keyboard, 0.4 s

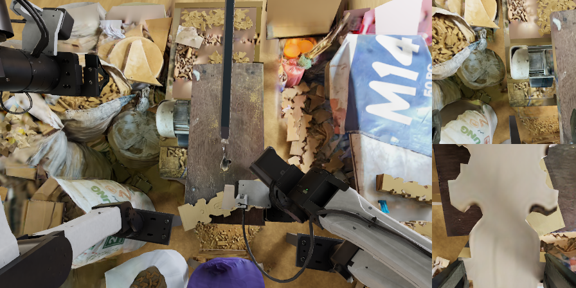R 82 661 41, -19 98 0, 5 1 100, 58. L -291 415 256, 4 89 46, 100 1 -10, 98. Camera 1123, -7 96 27, 100 7 0

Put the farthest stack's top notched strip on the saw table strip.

R> a56 f1 s10 q12 x28
